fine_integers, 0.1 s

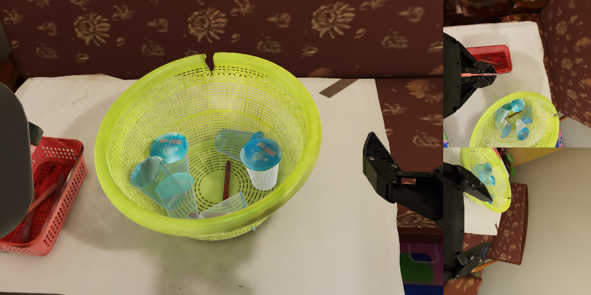R 370 -334 285, 93 25 -28, 26 -96 1, 108. L 433 216 184, 33 -18 -93, -29 -95 8, 6. Camera 3 -193 698, 61 16 -77, 10 -99 -12
36958,-33362,28457,-23756,-3239,-17827,10800,43317,21618,18413,29323,-4184,5426,606

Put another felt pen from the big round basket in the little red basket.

36958,-33362,28456,-23756,-3239,-17827,10800,42212,24766,12370,29702,-3658,5603,0
